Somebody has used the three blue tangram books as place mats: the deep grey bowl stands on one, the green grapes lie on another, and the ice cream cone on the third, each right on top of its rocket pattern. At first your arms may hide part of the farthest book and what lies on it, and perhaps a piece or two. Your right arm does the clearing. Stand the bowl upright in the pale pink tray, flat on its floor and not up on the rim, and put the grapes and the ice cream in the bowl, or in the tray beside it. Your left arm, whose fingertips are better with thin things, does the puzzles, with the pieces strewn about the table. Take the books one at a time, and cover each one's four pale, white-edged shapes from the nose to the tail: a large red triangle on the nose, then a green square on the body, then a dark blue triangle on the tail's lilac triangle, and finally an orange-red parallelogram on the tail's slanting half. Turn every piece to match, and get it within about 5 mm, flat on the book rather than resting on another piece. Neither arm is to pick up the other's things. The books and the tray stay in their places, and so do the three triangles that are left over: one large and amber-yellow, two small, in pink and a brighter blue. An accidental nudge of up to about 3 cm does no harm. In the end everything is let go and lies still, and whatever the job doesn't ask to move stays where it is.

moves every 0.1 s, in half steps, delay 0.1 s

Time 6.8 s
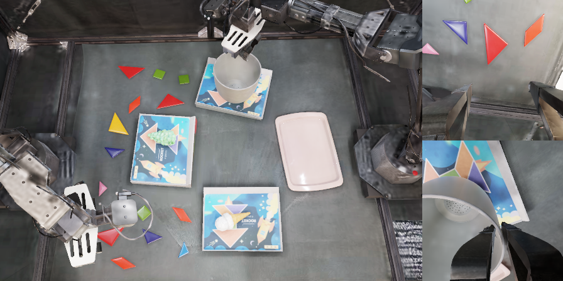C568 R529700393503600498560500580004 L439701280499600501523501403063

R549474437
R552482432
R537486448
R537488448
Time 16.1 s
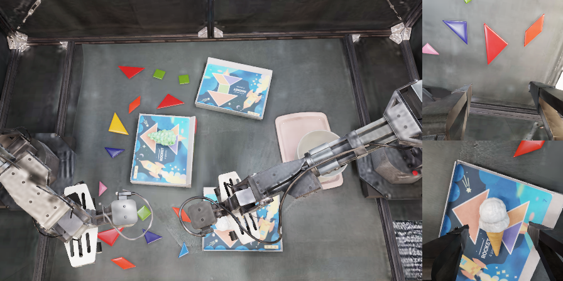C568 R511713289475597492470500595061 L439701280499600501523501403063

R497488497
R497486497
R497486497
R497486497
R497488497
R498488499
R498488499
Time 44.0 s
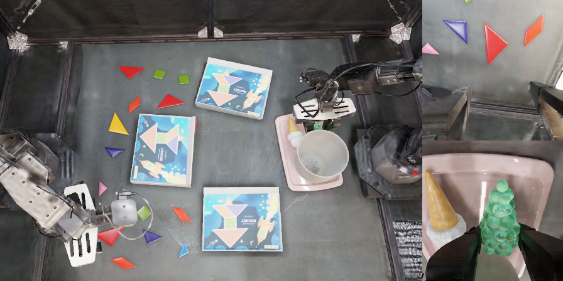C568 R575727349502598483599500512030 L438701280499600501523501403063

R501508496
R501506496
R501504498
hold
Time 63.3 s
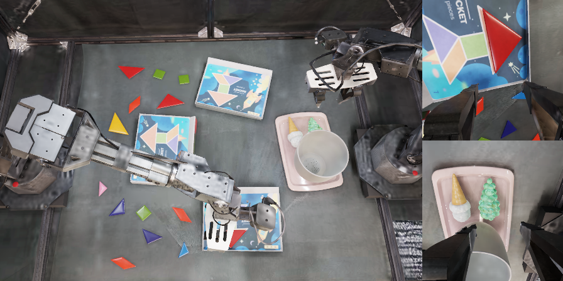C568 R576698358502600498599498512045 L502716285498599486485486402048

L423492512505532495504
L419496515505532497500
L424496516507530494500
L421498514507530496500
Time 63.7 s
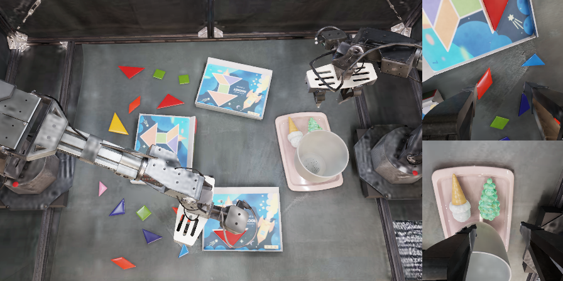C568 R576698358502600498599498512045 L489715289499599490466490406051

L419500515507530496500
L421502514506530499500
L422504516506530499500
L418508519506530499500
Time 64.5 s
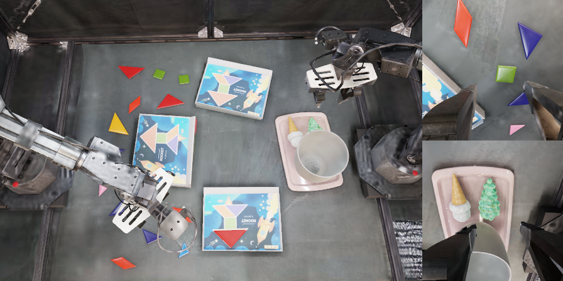C568 R576698358502600498599498512045 L464717296500600498435498424051

L474538502504520501500
L478532501503514503500
L484530500503508503500
L489530496
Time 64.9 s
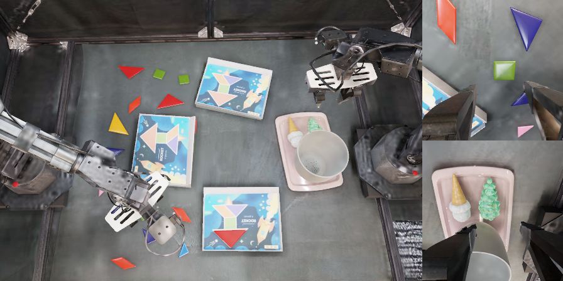C568 R576698358502600498599498512045 L462721297500600499429500429051

L491532496
L491532496
L489532496
L491530496
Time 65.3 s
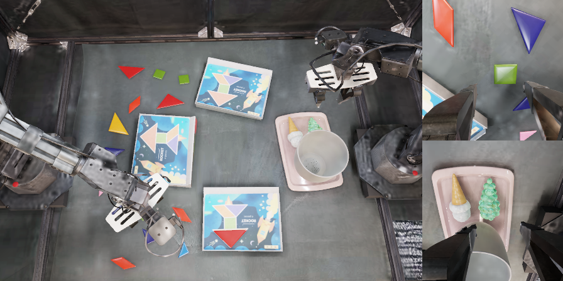C568 R576698358502600498599498512045 L462724297501600500429500430051

L489526496
L489522498
L489516496
L489516496
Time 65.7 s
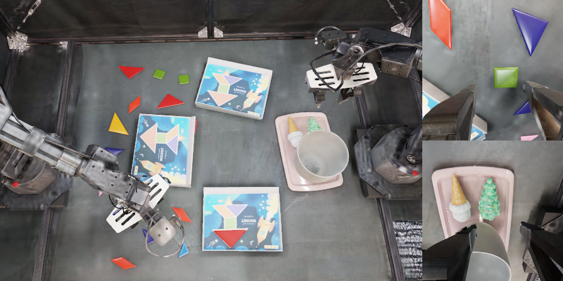C568 R576698358502600498599498512045 L462726297501600500429500430051

L489516496
L491514496
L491510498
L494506499
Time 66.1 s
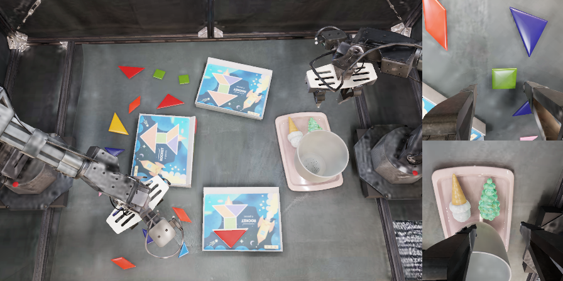C568 R576698358502600498599498512045 L461727297500600500428500431051

L498504500
hold
hold
hold
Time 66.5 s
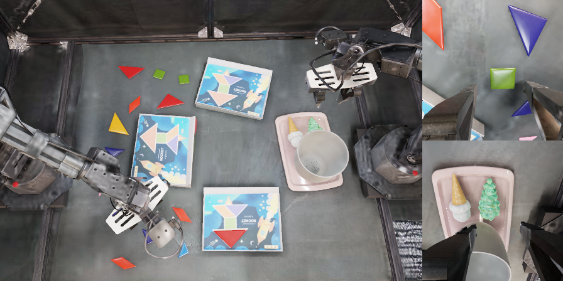C568 R576698358502600498599498512045 L460728297499600500428499431051

hold
L497506497500502500500
L493512496500504498500
L493516496
L496516499
L498512500
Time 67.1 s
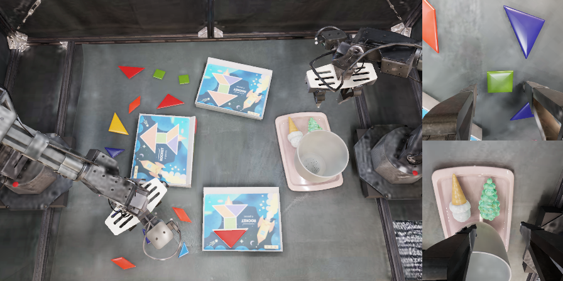C568 R576698358502600498599498512045 L460730296500600500427500431051

L500512500
L498508500
L498504500
L498504500
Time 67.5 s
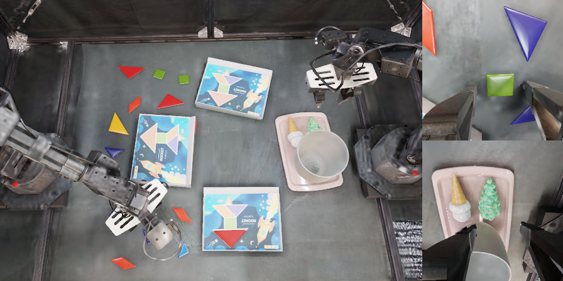C568 R576698358502600498599498512045 L460731296500600500427500431051

L500504500
L498504500500502502492
L498504500500502502492
L498504500500502502484
L499504502500502502484
L498504500500502502484
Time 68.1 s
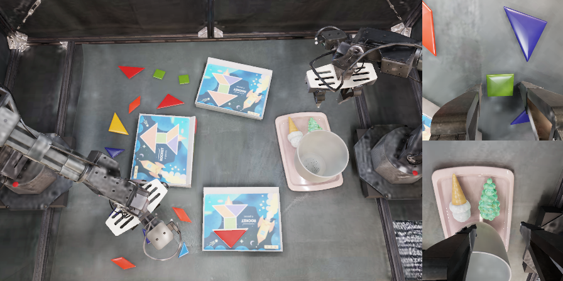C568 R576698358502600498599498512045 L460731296499600500427500432033

L499504502500500502484
L499504502500500502484
L499504502500500500484
L499504502500500500492
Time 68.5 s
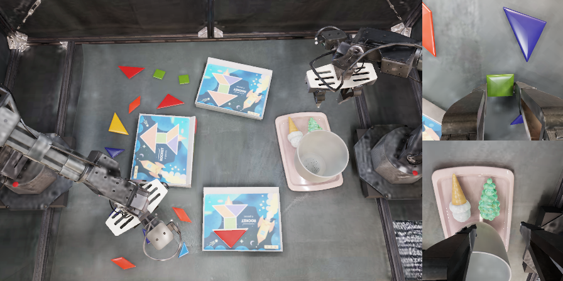C568 R576698358502600498599498512045 L460731296499600500427499432028

L499504502500500502492
L500500502500500502492
L500494502
L500474502
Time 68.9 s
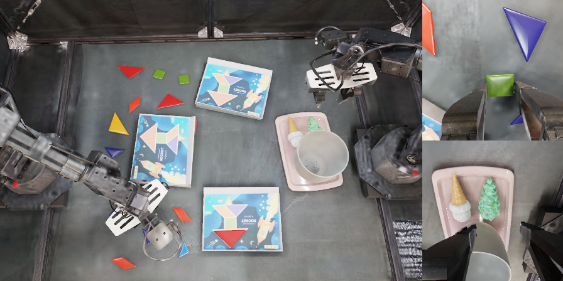C568 R576698358502600498599498512045 L460731296499600500427499432028

L502454501
L520422497499514496490
L537396493497528495490
L559414490497532495490
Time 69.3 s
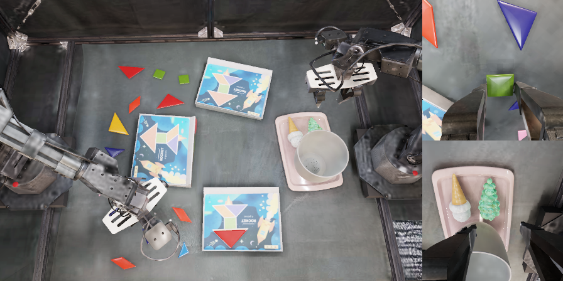C568 R576698358502600498599498512045 L460724296496600501423498436028

L577442488497528495490
L584462491499524496490
L586476492499522496490
L590480491499524496490
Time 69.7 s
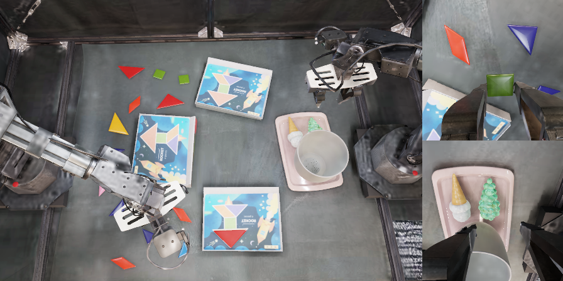C568 R576698358502600498599498512045 L473716293497600501412498453028

L588482492499522496490
L591482493497522497490
L593480493497524497490
L591480493497524497490
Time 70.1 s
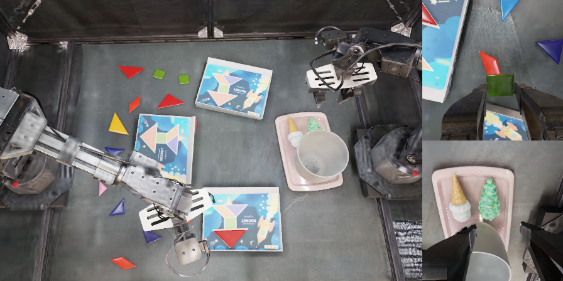C568 R576698358502600498599498512045 L487715292497600501405498469028

L590478491499522496490
L590478491499522496490
L588476492497522497490
L581484496497522497490
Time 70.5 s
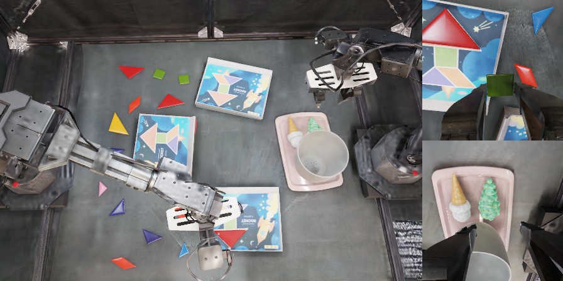C568 R576698358502600498599498512045 L501715289497600501401497484028

L571492498497520497490
L559494499497516495490
L549492499497514495490
L538486497499510494490
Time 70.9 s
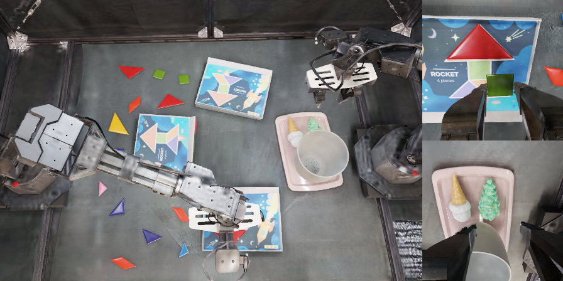C568 R576698358502600498599498512045 L510718289497600501400497495028

L529490499499504496490
L521490501
L515490503497500495490
L515490503497500495490
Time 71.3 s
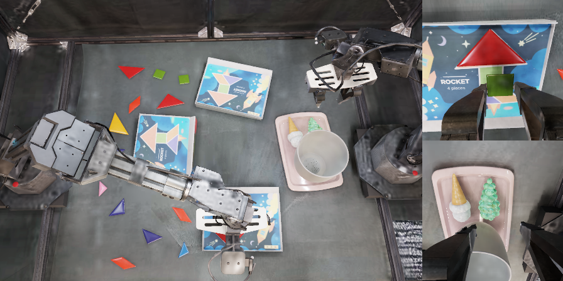C568 R576698358502600498599498512045 L513720288496600501400496498028

L515492503497500495490
L511496504
L513490503
L509484504
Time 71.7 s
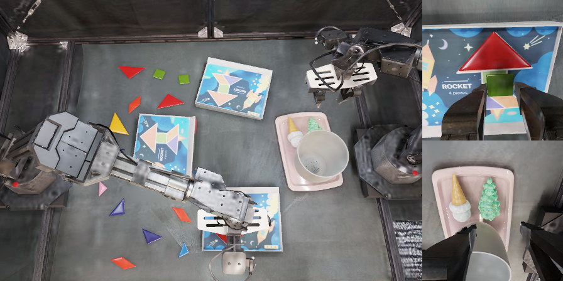C568 R576698358502600498599498512045 L514723288497600501400497498028

L509480504
L507480503
L507480504
L507478504
L507480504
L507480503
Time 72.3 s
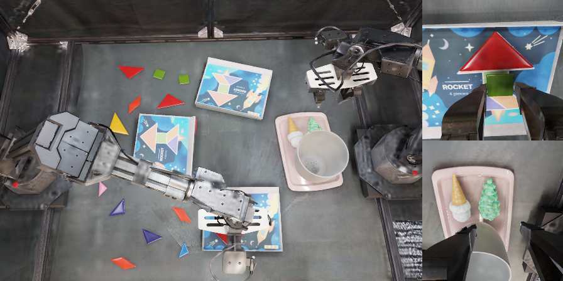C568 R576698358502600498599498512045 L514723288497600501400497498028

L504482499
L504484499
L504488499
L504492499
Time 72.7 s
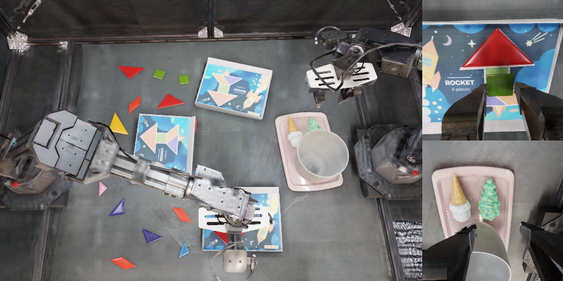C568 R576698358502600498599498512045 L514721288498600500400498498028

L504494499
hold
hold
hold
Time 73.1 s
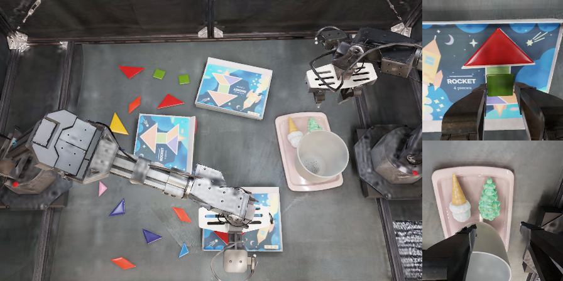C568 R576698358502600498599498512045 L515721288499600500400499498028

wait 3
L500506500
L500510498
L500514498
L498518499
L498520499
L495524497500498502490
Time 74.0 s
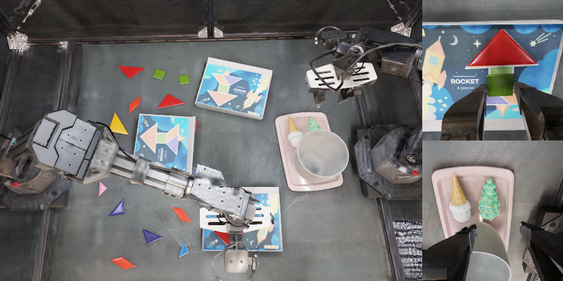C568 R576698358502600498599498512045 L516721288500600500400500498028

L493528497
L491530498
L490530500503498505490
L488526501503500505490
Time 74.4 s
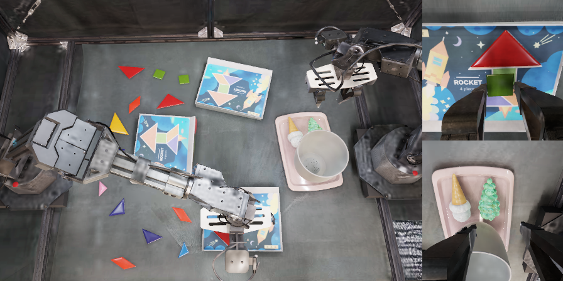C568 R576698358502600498599498512045 L516721288502600499400502497028

L488526501501500506490
L487528499502500508490
L488528501502500508490
L490524500501500506490
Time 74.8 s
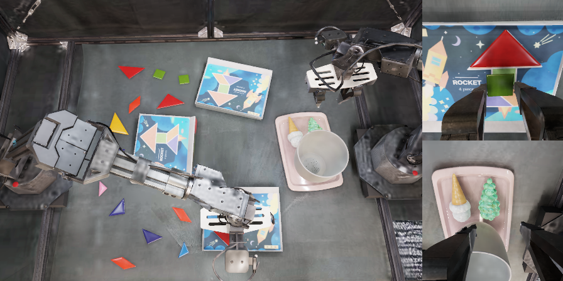C568 R576698358502600498599498512045 L516723288500600500400500497028

L494514499
L496508499
L498506499
L498502499
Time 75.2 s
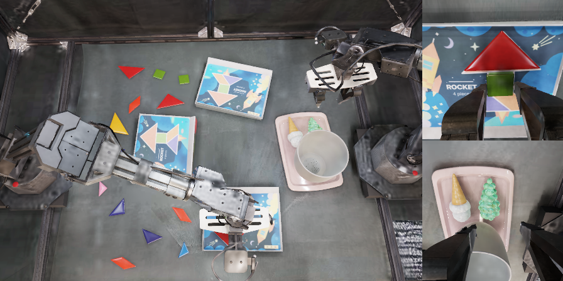C568 R576698358502600498599498512045 L515724288499600500400499497028

hold
hold
hold
hold
L502498500500500500514
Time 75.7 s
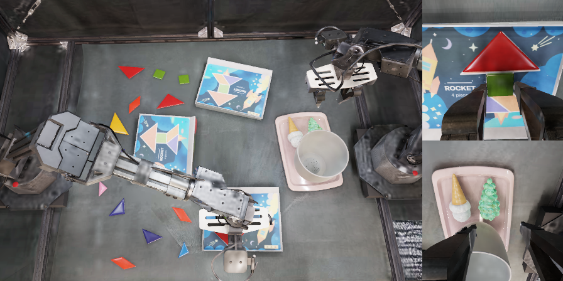C568 R576698358502600498599498512045 L515724288499600500400499497028

L502498500500500500508
hold
hold
hold
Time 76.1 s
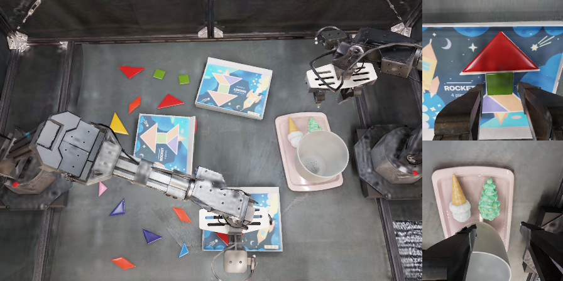C568 R576698358502600498599498512045 L515724288498600500400498497036

hold
L504494499
L506488499
L500468498
L495452497
L476444493500482498500
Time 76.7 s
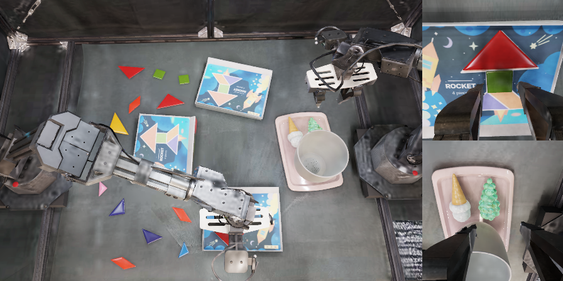C568 R576698358502600498599498512045 L514723289496600501400496497036

L460438489499466494500
L439454483499460494507
L426474482499458496507
L420484484500458498509
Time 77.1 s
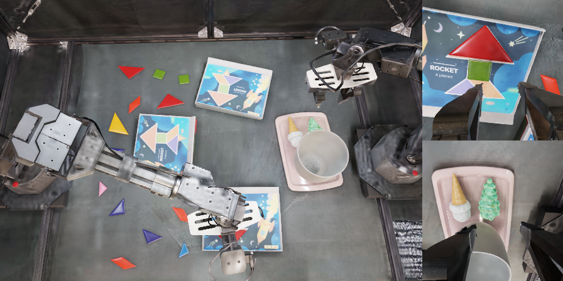C568 R576698358502600498599498512045 L505716287498600500404498472042

L418488484500458498506
L419490486500458498507
L419492486500458498505
L417494487500458498500
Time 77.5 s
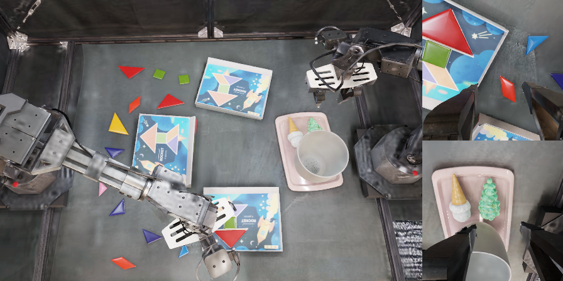C568 R576698358502600498599498512045 L493716284498600500414498450049

L417496487501458498500
L417496487501458498500
L417498488500458498500
L420508490500458498500
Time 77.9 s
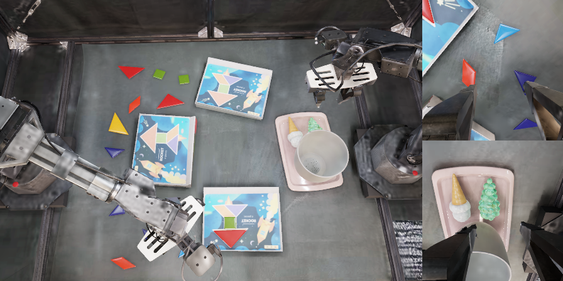C568 R576698358502600498599498512045 L479715282498600500432499427051

L426516492500460500500
L447514494502474500500
L467524498502478500500
L478534501502476500500
